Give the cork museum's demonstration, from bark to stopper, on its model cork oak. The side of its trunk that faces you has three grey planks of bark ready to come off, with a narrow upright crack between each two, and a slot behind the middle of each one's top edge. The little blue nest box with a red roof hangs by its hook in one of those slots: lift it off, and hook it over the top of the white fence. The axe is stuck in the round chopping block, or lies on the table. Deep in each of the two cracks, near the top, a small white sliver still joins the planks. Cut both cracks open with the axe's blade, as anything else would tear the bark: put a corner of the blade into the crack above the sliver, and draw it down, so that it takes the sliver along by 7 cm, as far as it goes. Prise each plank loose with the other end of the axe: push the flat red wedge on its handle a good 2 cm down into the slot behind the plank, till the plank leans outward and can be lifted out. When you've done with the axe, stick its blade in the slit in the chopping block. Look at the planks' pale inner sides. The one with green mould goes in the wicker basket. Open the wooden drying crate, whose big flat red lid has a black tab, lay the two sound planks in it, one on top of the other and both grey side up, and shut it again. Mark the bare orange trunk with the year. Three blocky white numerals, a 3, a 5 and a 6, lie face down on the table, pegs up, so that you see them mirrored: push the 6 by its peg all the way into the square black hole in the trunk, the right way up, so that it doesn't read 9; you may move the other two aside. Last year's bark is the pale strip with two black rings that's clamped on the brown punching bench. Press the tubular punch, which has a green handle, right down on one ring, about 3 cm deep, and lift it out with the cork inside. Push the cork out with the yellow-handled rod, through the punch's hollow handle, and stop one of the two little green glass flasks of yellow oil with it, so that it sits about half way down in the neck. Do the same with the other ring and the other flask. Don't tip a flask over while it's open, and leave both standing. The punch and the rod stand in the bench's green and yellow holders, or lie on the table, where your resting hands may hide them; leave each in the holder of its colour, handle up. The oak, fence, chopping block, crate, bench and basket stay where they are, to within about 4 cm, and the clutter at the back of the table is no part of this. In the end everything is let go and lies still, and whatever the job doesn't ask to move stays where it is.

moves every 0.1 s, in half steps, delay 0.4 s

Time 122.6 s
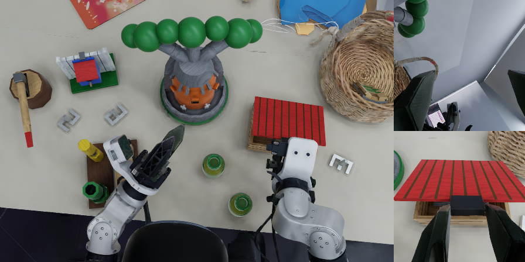C576 R544704295513560579598501483030e557697229 L493672294557450565481415452068e454707222

R499536490488500503500
R499528492490500503500
R499526492490502503500
R499528492490502503500
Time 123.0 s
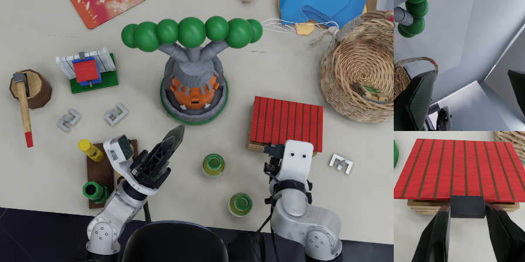C576 R544710293512565575599500483030e556698227 L493672294558450565481415452068e454707222

R500528494492500501500
R500526494492500501500
R500520494494500502500
R500514494
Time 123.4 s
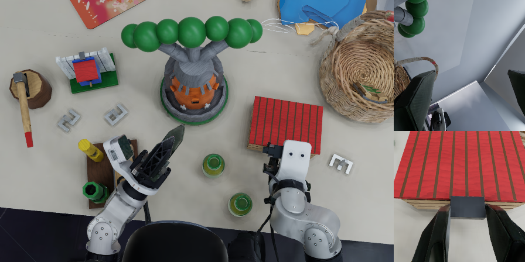C576 R544713293512568572599500483030e556697226 L493672294558450565481415452068e454707222

R500510494
R500510494
R500508494
R500508494
